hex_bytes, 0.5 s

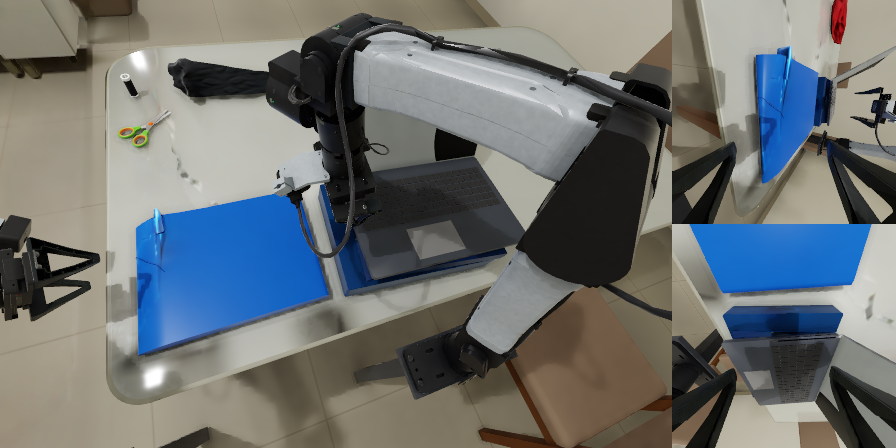R 77 418 286, 21 98 4, -25 2 97, 98. L -332 511 162, 72 53 44, 51 -84 19, 98. Camera 599, 12 87 48, 99 -14 0

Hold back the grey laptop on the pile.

8008008008008008000008077FB7FE7FE7FA7F7000
